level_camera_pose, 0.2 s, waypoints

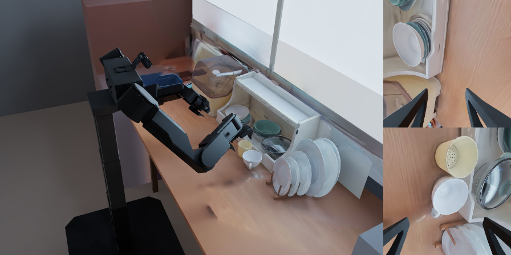R 253 1107 1475, 41 90 16, 80 -44 40, 99. L 78 1088 1749, 53 78 33, -63 62 -47, 52. Base. Camera 1253, 0 56 83, 100 0 0
R563777619541590516580456540099 L519772687553578533437562453052 B500500500

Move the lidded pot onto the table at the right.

R563777619541590516581456540099 L519772687552579533437561453051 B510500500
